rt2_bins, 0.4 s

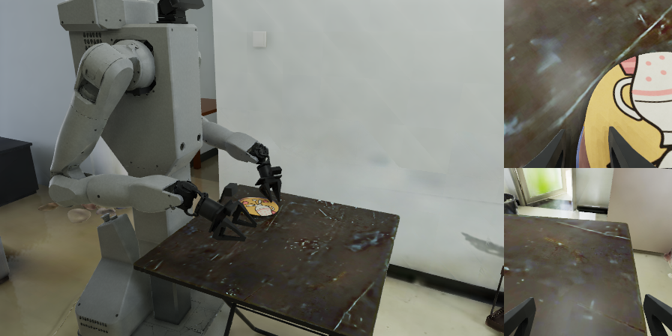R 442 -258 154, 93 -1 -36, 0 -100 3, 89. L 379 234 25, 48 -53 -70, -73 -69 2, 34. Camera 766 -1130 677, -32 89 -34, 94 34 0

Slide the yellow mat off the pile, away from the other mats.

0 128 128 128 128 128 128 2 127 123 130 128 128 128 158
